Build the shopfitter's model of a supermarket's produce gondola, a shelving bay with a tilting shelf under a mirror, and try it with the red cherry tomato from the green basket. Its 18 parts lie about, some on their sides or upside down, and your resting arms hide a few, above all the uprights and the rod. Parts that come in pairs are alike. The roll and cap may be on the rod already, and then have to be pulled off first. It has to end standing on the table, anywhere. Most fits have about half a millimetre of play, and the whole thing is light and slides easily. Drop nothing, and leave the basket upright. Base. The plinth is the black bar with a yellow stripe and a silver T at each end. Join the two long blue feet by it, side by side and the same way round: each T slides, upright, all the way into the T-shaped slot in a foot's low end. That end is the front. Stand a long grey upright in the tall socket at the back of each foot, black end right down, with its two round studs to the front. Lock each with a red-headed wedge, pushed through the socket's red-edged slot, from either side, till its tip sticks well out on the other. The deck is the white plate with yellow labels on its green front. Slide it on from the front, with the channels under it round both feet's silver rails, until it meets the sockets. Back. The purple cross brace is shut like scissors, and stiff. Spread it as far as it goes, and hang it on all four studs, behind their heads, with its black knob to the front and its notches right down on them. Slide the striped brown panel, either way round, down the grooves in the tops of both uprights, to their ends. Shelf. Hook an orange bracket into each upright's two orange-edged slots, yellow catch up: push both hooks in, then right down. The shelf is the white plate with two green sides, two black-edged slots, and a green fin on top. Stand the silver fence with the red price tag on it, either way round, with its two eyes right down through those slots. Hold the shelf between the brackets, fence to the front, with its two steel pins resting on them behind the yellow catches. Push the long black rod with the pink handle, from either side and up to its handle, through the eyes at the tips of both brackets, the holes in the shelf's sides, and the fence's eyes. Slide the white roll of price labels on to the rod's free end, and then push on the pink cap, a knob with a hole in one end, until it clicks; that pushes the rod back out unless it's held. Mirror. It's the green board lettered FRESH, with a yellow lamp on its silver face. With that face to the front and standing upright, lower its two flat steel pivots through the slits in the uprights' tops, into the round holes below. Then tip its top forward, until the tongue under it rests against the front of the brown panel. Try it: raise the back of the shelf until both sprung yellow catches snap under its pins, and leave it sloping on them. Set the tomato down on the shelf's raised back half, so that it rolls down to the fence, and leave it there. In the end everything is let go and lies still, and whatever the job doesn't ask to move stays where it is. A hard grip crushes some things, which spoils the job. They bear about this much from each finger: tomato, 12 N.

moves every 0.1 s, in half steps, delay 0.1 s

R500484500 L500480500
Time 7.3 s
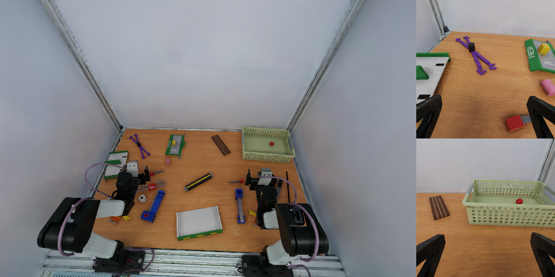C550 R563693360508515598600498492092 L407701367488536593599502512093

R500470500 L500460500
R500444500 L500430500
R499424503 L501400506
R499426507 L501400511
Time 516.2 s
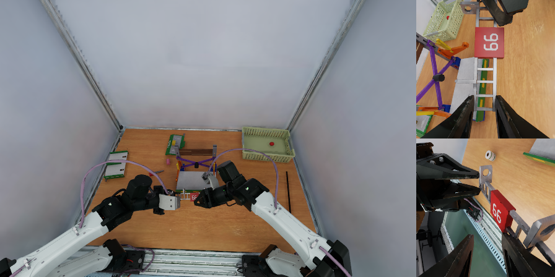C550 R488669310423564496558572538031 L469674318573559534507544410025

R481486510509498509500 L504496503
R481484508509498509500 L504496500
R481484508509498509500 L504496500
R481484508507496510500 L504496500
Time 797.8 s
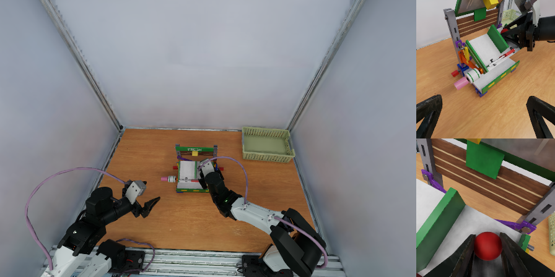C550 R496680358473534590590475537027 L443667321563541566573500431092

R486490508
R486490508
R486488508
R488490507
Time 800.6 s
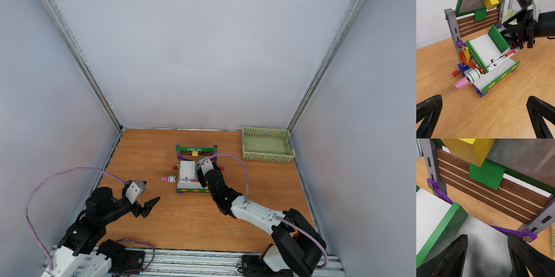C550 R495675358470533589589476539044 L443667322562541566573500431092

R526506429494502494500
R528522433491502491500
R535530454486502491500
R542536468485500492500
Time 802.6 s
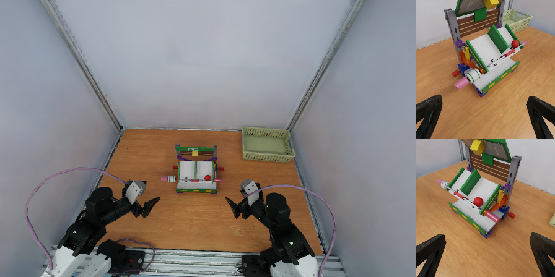C550 R525665321443539572578498562091 L443667322562541566573500431092

R498512501
hold
hold
hold
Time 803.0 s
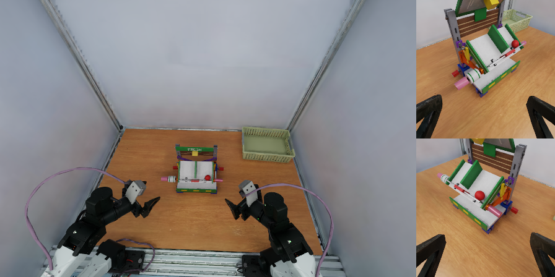C550 R525667321443542571578500563091 L443667322562541566573500431092

hold
hold
hold
hold
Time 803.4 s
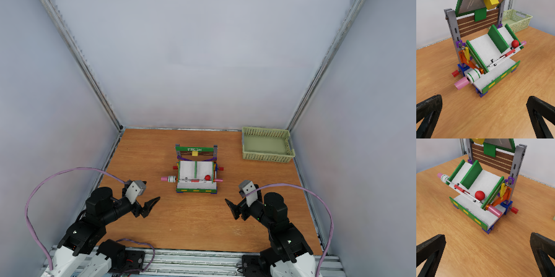C550 R525667321443542571578500563091 L443667322562541566573500431092

hold
hold
hold
hold
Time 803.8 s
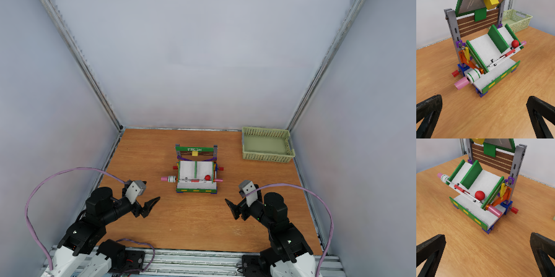C550 R525667321443542571578500563091 L443667322562541566573500431092

hold
hold
hold
hold
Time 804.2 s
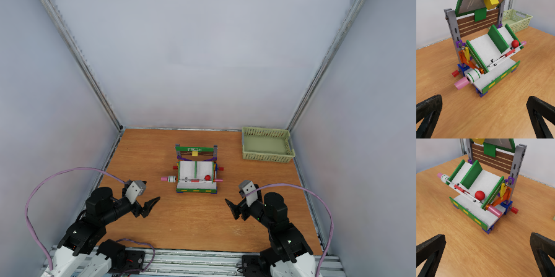C550 R525667321443542571578500563091 L443667322562541566573500431092

done
